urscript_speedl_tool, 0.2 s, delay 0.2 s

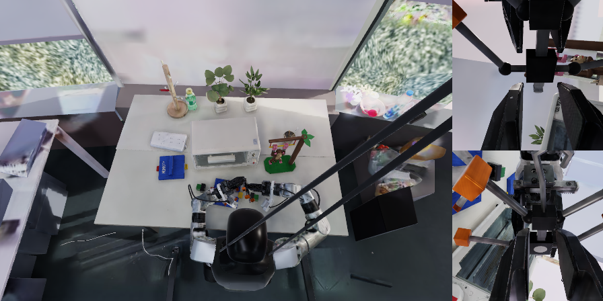R 82 952 342, -94 30 19, -33 -93 -17, 19. L 62 957 375, 85 -36 39, 32 93 16, 25. Camera 1137, -1 88 47, 100 1 0

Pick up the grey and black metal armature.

speedl(in_tool([0.000, -0.003, -0.001, -0.01, 0.00, 0.01]), a=5) # right
rq_move(255) # right
speedl(in_tool([-0.003, 0.001, 0.003, 0.02, 0.00, -0.01]), a=5) # left
rq_move(255) # left
